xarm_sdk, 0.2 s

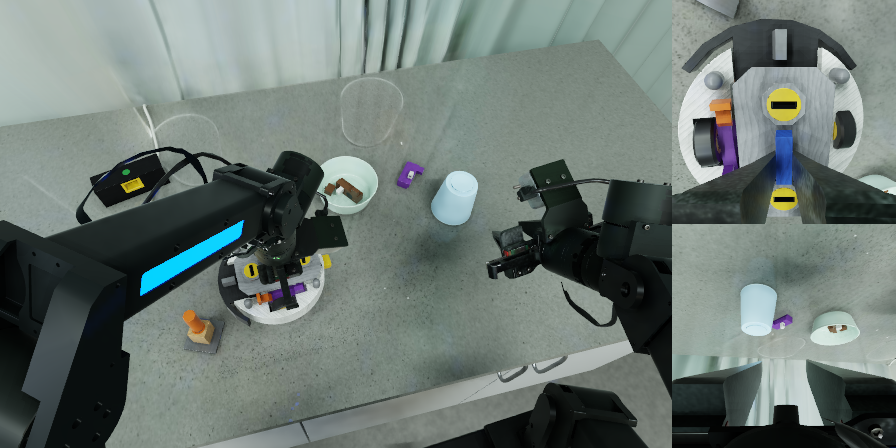R 246 -296 213, 71 6 -70, -9 100 0, 39. L 336 20 110, 21 1 -98, 98 1 21, 12. Camera 28 15 713, 50 -15 -85, -26 -96 1
right.set_servo_cartesian([246.1, -296.1, 212.8, -179.7, 45.5, -174.6])
right.set_gripper_position(398)
left.set_servo_cartesian([336.0, 20.0, 110.0, 168.0, -0.6, 90.9])
left.set_gripper_position(122)

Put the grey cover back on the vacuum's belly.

right.set_servo_cartesian([246.1, -296.0, 212.9, -179.8, 45.5, -174.6])
right.set_gripper_position(408)
left.set_servo_cartesian([336.6, 19.2, 103.8, 167.4, 0.1, 91.4])
left.set_gripper_position(0)
